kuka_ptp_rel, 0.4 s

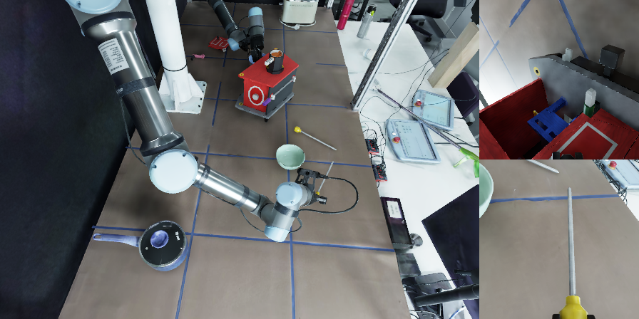R joints 69 -67 38 9 125 -10, 689 -629 69, 50 39 -78, 85 -41 34, 28. L joints -34 -116 -84 -173 -115 110, 430 74 162, 13 -82 -56, 44 55 -71, 16. Camera 404 -1125 1024, -3 57 -82, 100 7 1

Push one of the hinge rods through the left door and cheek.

R: PTP_REL {A1 0.23, A2 -0.39, A3 0.90, A4 -0.57, A5 0.21, A6 -0.10}
R: GRIP(0.2)
L: GRIP(0.0)
